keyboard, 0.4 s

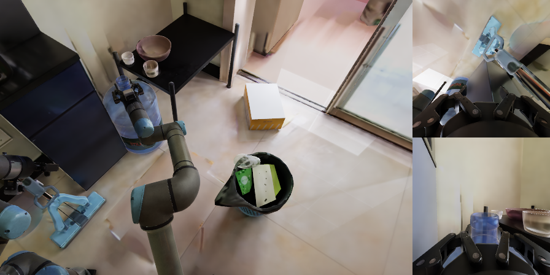R -400 845 867, -46 0 89, 89 -1 46, 66. L -620 856 428, 1 89 45, -100 0 3, 88. Camera 1278, 0 83 55, 100 0 0

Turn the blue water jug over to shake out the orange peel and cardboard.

R> d4 r8 s1 x40
